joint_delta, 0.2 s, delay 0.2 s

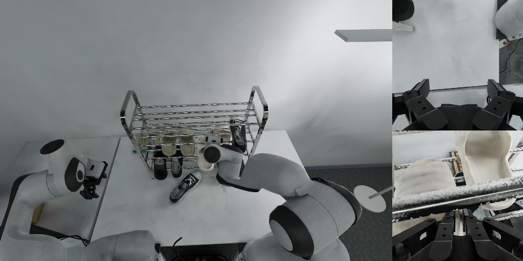R joints 22 -9 1 -144 -59 158 39, 503 -96 260, 59 -10 -80, -16 -99 1, 10. L joints 10 -53 18 -151 13 99 67, 244 452 368, 1 -3 -100, -100 6 -1, 85. Camera -81 -4 1135, 65 1 -76, -1 -100 -2

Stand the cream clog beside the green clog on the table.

R508477499485516491489490
